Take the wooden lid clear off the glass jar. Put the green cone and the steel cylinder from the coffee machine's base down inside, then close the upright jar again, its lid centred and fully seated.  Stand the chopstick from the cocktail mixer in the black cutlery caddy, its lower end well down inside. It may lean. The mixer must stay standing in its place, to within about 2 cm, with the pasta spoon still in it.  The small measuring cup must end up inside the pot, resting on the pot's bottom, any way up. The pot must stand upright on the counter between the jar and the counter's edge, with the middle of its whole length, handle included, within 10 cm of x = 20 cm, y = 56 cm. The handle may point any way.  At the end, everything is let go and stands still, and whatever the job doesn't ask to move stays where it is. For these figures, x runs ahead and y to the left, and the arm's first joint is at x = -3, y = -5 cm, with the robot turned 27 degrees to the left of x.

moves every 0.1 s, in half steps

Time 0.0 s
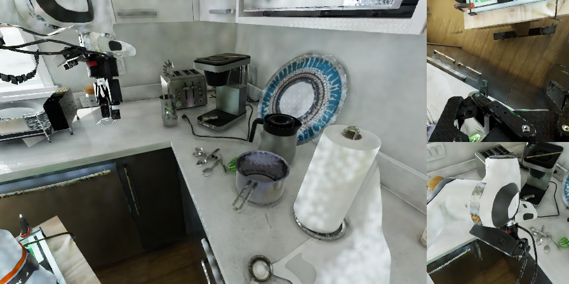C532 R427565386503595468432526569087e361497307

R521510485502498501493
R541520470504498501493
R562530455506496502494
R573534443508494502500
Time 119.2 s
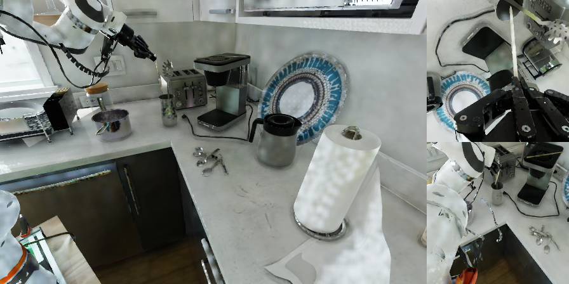C532 R437539489559568544480459589005e379500343

R431468457498478501496
R414488458499472502496
R407496461502468501496
R403500459502466501496
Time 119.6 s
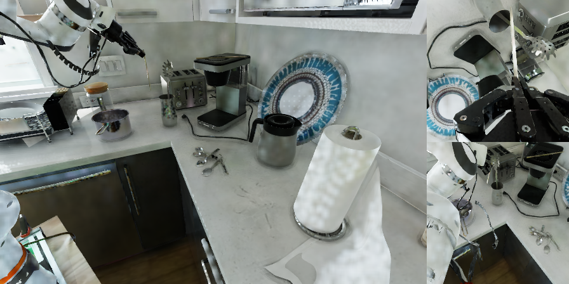C532 R425536488552567552468459585005e378498336

R404500458502466501496
R402498457502466501496
R404496458502464501496
R404496458502464501496
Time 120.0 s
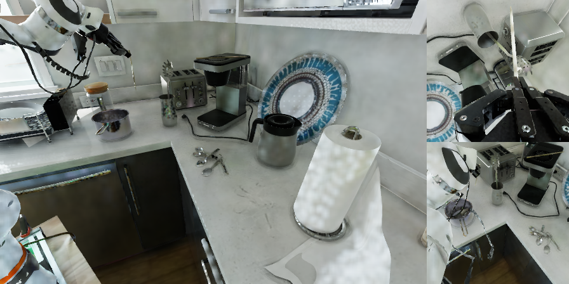C532 R410536487542566562453458577005e376497329

R406498458504466501496
R405498460504466501496
R405498460502466501496
R407498461502464501496
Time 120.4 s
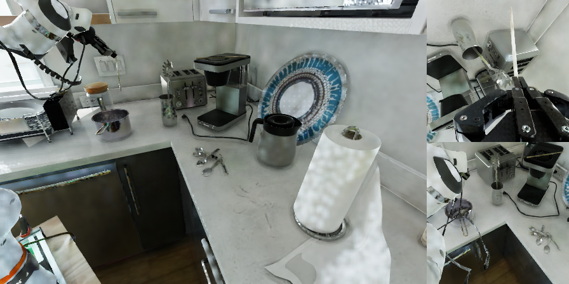C532 R395536486531564570439456566005e376496323

R407498461502464501496
R409498461502464501496
R408498463502464501496
R408496463504464501496
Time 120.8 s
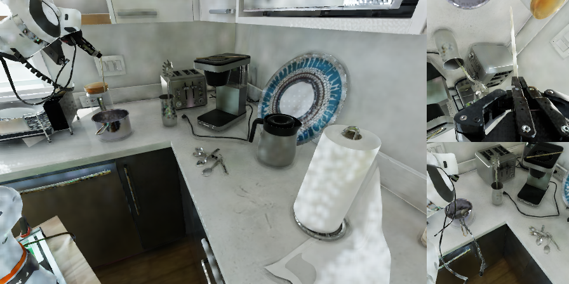C532 R379535484517563576428456553005e376496319

R410496463504462501496
R413498462504462501496
R415498463502462501496
R417496463502462501496
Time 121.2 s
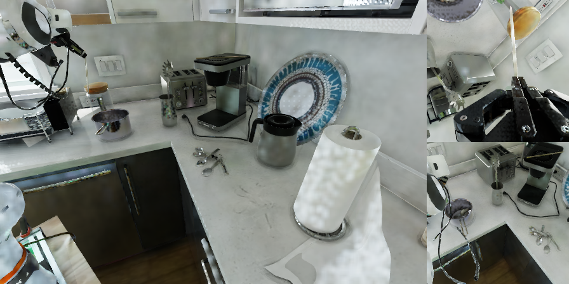C532 R364535482502561579419455537005e377495317

R414496465502460501496
R414496465502460499496
R414496465504460499496
R420498466504462501496
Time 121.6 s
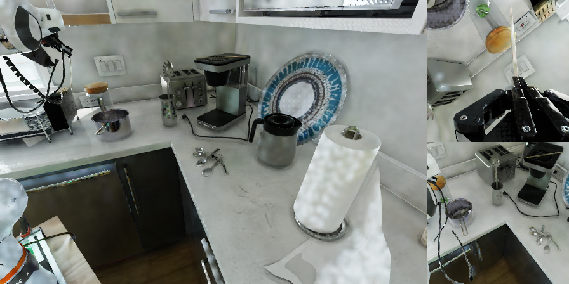C532 R350534480487560579412456519004e379496317

R430498467502466501496
R444498470502472501496
R467498475499480502496
R476498475499484502496
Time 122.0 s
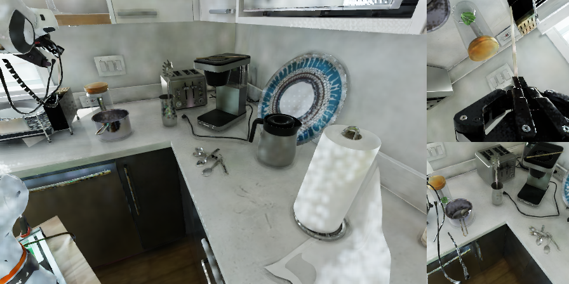C532 R340534479477559577410456507004e381496317

R479498478499484502496
R479498478499486502496
R479498478499486502496
R483498479499488502496
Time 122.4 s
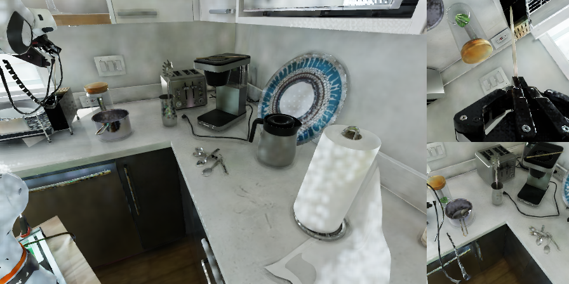C532 R336534478473559576410457501004e381496317

R485498479499488502496
R484498481499488504496
R486498482499488504496
R492498483499492504496
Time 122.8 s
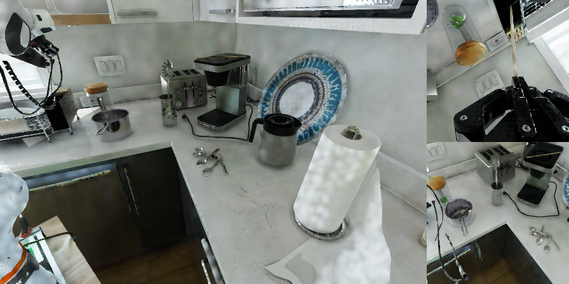C532 R333534477470559575410457497004e382496318

R498496485499494504496
R502496486
R504496486
R504496486
